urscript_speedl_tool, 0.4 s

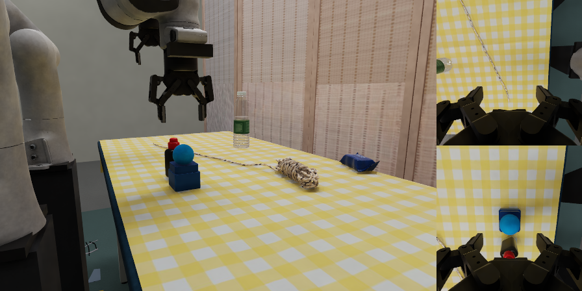R -82 64 670, 0 100 -1, -91 0 -41, 85. L -221 -96 1026, 4 100 3, -93 5 -37, 85. Camera 227, 0 19 98, 100 1 0

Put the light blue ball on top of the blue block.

speedl(in_tool([0.002, 0.000, -0.055, 0.00, 0.00, 0.00]), a=5) # right
rq_move(1) # right
speedl(in_tool([0.000, 0.000, 0.000, 0.00, 0.00, 0.00]), a=5) # left
rq_move(0) # left
